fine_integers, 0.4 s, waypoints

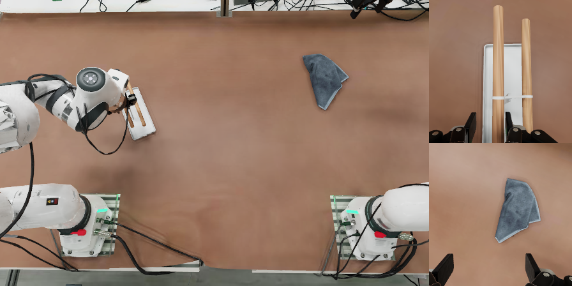R 573 -419 404, -2 11 -99, 34 -93 -10, 89. L 392 400 129, 25 14 -96, 41 -91 -2, 40. Camera -54 27 1029, 32 2 -95, 1 -100 -1
57343,-41926,40388,-29878,-5331,-34,8860,39165,40031,12864,-29587,-6373,-4260,3965

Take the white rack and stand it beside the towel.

57263,-41935,40398,-29900,-5300,-41,8860,39725,39571,12643,-29720,-6527,-4408,3296
